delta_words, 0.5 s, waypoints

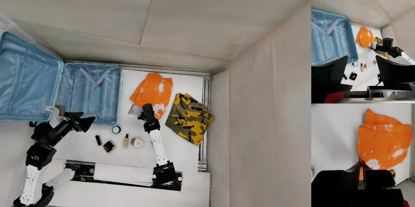R -55 1084 116, -37 82 43, 45 -25 86, 9. L -349 800 69, 51 42 75, 83 -47 -30, 95. Camera 1170, 1 99 16, 100 -1 0

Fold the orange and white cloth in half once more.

R left 24 up 23 near 60 ccw 2 close 9 L right 0
